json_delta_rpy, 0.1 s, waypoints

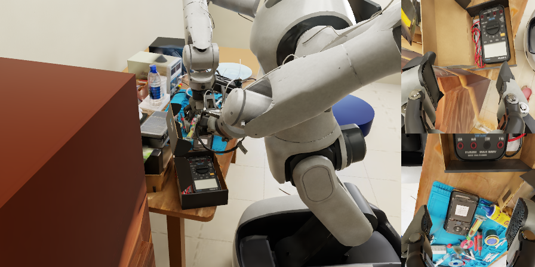R 282 31 132, -1 12 -99, 99 11 0, 92. L 276 268 271, 27 -72 -64, -93 -3 -36, 66. Camera 349 1063 786, -5 -84 -54, -100 6 0

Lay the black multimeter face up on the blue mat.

{"right": {"position": {"x": -1.9, "y": 8.5, "z": -1.5}, "rotation": {"roll": 1.5, "pitch": 0.3, "yaw": 0.2}, "grip": 0.75}, "left": {"position": {"x": -5.5, "y": 4.9, "z": -0.9}, "rotation": {"roll": -0.3, "pitch": 1.8, "yaw": 1.4}, "grip": 0.57}}
